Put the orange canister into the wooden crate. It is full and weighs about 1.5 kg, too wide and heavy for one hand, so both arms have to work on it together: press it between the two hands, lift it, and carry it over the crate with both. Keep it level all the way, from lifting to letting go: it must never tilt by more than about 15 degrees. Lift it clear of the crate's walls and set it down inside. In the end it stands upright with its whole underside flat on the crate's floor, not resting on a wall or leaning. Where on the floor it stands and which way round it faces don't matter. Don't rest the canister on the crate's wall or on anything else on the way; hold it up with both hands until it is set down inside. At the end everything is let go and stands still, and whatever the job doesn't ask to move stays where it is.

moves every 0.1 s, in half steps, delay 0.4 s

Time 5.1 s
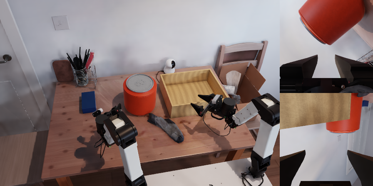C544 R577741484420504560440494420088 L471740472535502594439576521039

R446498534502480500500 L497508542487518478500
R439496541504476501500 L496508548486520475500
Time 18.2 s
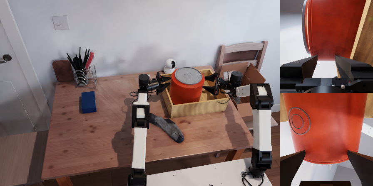C544 R598743521402501522478497402089 L550745528592501538500600497039

R516494490 L496506487498510500500
R515494492 L493506491498508500500
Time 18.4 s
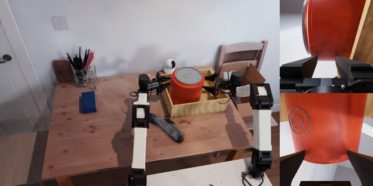C544 R598743521402501521479497402089 L550745528592501538500600498039

R515494494 L495506493498506500500
R513494494 L493506495
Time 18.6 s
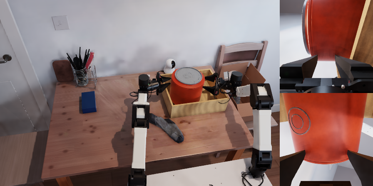C544 R598743521402501521479497402089 L550745527593501537500600498039

R513494496 L492506497
R513494496 L492506497
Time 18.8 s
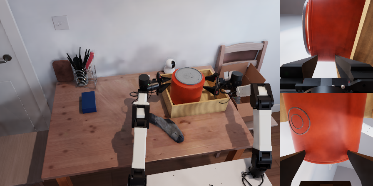C544 R598743520402501520479497402089 L550745526593501536500600497039

R513494496 L492506497
R511494496 L492506499
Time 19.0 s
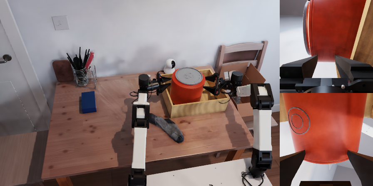C544 R598743520402501520480497402089 L550745526594501535500600497039

R508496499 L491506503
R506498501 L491506505
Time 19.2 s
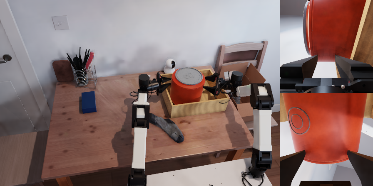C544 R598743520402501520480497402089 L550745526594501535500600497039

R506500503 L491506505
R503500505 L493506505
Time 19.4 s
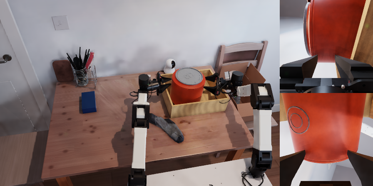C544 R599742520402501519481497402089 L551745525594501533500600497039

R503502505 L493506505
R503502505 L493504505
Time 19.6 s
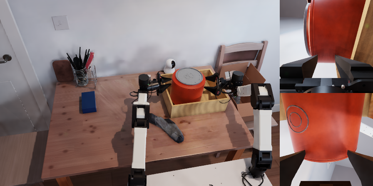C544 R599742519402500518482497402089 L551745525594501533500600497039

R503502505 L493504505
R503502505 L493504505
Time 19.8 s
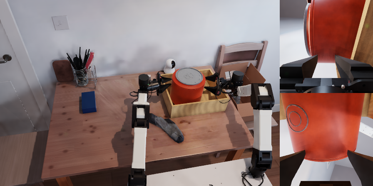C544 R599742519401500517483498401089 L551745525595501532500600497039

R501502504 L495504505
R501502504 L495504505
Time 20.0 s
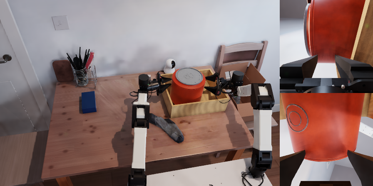C544 R599742519401500517483498401089 L551745525595500532500600497039

L495504505
L495502505
L495500503
L497500504
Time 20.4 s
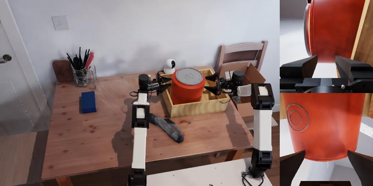C544 R599742519402500518482498402089 L551745525595500532500600497039

hold
hold
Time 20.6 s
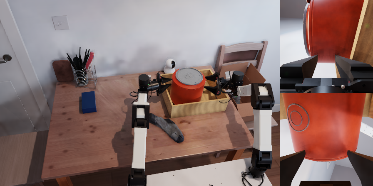C544 R599742519402500518482498402089 L551746525595501532500600497039

hold
hold
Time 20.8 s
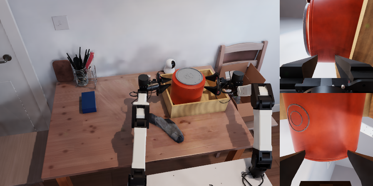C544 R599742519402500518482498402089 L550746525595501533500600497039

R515494496498502500500 L484492499
R532486493498504500500 L468484499
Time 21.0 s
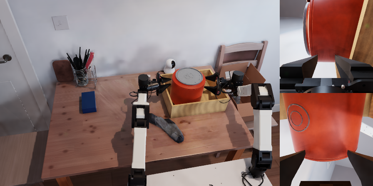C544 R599742519402500518482498402089 L550746525594501533500600497039

R544472491500508500500 L458470497
R542464489500510500500 L454454497
R530454491500508502500 L466444496
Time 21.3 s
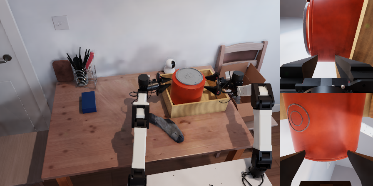C544 R599741519402501518482497402089 L550746525594501533500600497039

R523448494 L479438494
R513468496 L493456495
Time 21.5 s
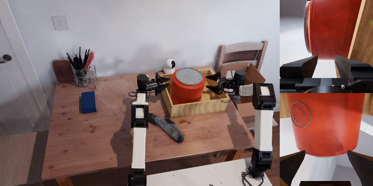C544 R603740519402501521479497402089 L547745526594501534500600496039

R505488497 L497478495
L501494496
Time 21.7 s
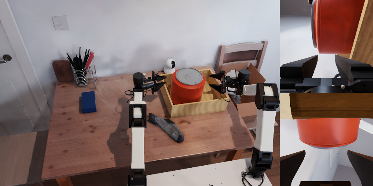C544 R607735519403501524476498403089 L542741526594501535500600496039

L503494496
L501494496
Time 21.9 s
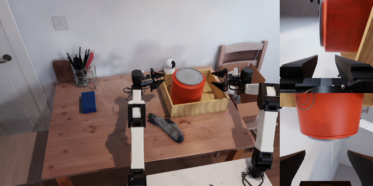C544 R609731518403500525475498403089 L540736526594501534500600497039

L501494496
L501494496
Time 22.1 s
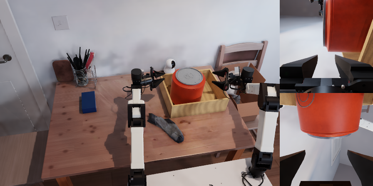C544 R609730518403500526474498403089 L540735526594501534500600497039

L500496498
hold
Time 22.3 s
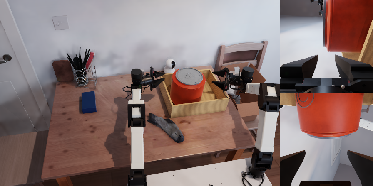C544 R609730518403500526474498403089 L540735526594501534500600497039

hold
hold
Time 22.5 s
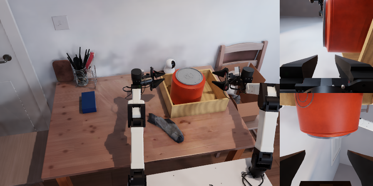C544 R609730518403500525475497403089 L540735526594501534500600497039

hold
hold
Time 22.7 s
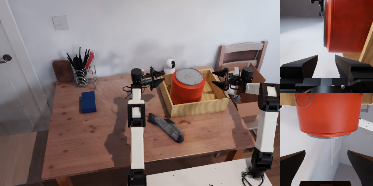C544 R609730518403500525475497403089 L540734526594501534500600497039

hold
hold
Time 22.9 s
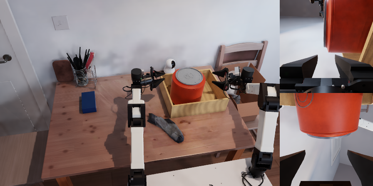C544 R609730518403500525475497403089 L540734526594501533500600497039

hold
hold
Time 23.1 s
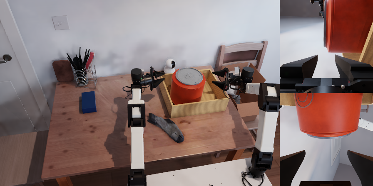C544 R609730518403500525475497403089 L540734526594501533500600497039

hold
hold
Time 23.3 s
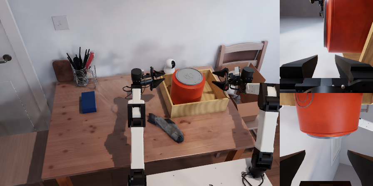C544 R609730518403500525475497403089 L540734526594501533500600497039

hold
hold
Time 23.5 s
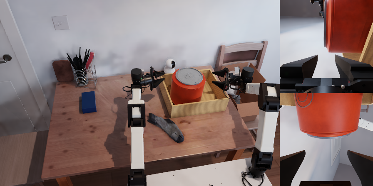C544 R609730518403500525475497403089 L540734526594501533500600497039

done
